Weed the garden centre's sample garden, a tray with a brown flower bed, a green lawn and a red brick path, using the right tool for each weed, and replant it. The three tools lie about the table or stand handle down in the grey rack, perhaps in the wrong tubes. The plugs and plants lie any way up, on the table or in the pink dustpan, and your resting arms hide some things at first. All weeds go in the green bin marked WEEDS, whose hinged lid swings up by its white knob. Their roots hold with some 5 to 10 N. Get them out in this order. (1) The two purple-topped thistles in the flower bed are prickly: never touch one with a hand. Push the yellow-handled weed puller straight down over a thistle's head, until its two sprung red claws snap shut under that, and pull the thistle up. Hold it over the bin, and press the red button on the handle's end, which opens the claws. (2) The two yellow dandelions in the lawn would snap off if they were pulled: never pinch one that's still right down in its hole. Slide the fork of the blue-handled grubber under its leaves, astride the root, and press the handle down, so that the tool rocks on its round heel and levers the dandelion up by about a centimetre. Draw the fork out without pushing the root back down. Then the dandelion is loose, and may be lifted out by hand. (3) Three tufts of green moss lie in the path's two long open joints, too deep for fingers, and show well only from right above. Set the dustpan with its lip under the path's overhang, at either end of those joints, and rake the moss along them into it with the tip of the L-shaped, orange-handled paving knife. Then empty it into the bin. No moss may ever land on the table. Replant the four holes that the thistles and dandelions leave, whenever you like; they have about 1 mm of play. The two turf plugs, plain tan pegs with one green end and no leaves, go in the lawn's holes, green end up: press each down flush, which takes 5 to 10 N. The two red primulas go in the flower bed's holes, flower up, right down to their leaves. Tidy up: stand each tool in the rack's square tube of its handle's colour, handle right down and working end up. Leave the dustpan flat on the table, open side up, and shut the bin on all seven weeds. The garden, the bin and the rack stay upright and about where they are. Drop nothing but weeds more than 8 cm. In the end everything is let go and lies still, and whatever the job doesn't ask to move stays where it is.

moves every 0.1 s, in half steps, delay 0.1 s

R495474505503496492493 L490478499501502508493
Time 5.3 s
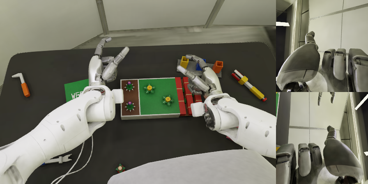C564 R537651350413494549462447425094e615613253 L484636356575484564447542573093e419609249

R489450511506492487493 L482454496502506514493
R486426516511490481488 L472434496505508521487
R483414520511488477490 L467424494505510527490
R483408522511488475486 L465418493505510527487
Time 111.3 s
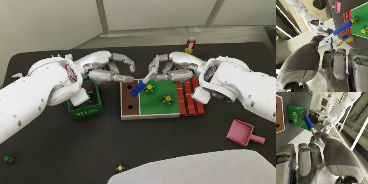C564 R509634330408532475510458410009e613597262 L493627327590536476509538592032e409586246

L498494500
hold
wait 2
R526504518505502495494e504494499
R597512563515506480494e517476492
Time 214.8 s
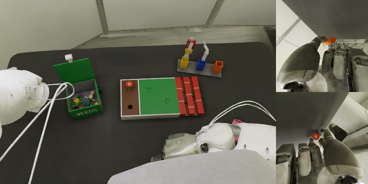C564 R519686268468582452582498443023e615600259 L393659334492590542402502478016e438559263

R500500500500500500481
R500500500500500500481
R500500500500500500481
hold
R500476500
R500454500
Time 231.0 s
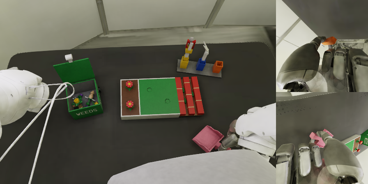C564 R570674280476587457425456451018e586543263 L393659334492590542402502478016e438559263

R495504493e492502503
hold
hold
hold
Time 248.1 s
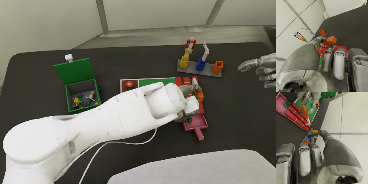C564 R581636335417554509445420474026e623555246 L551661327588513545502595468016e449606267

L500508500
L500508498
L500508498
L500508500e503490504
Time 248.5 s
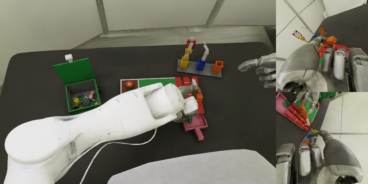C564 R581636335417554509445420474026e623555246 L552663327588513545502595468016e450606267

L500508500e505488505
L500504502
L500506502
L500508500
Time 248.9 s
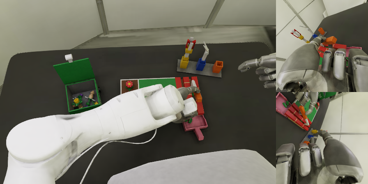C564 R581636335417554509445420474026e623555246 L551664327588513545502595468016e450605267

L502508498
hold
hold
hold
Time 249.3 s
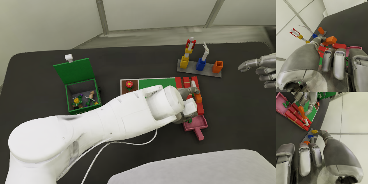C564 R581636335417554509445420474026e623555246 L552665327588513545503595468016e450606267

hold
L499504492498502498490
L498508482
L499506476
L501502474
L501500478
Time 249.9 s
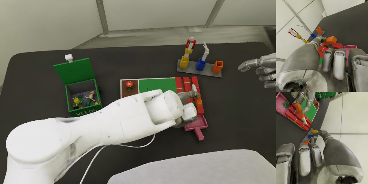C564 R581636335417554509445420474026e623555246 L552666322589512544503595468016e449607266

L499500478
L499500474
L499500476
L499500478e494492501
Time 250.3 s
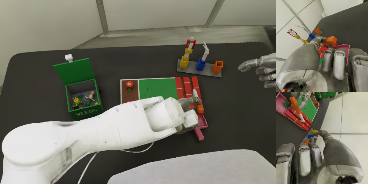C564 R581636335417554509445420474026e623555246 L552666317589512544503595468016e446608265

L499500476e494490501
L501500478
L501500478
L499500474
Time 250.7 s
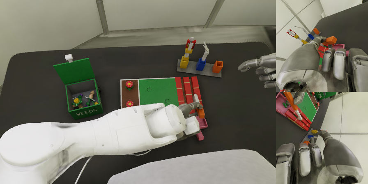C564 R581636335417554509445420474026e623555246 L552666312589512544503595468016e445608265

L499500476
L499502478
L501500476e496492501
L501500476e497490504
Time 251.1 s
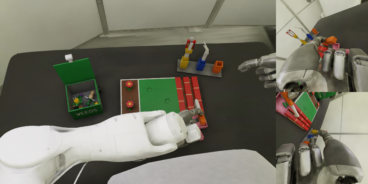C564 R581636335417554509445420474026e623555246 L552667306589512544503594467016e443609264

L501498478
L499500474
L499502476
L499500476
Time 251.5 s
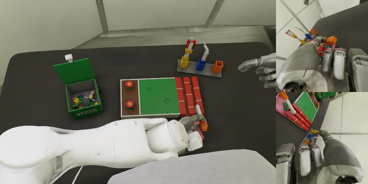C564 R581636335417554509445420474026e623555246 L553666301589512544503595468016e442608264

L499500474e498492502
L500502482e499488504
L499474494
L498450500
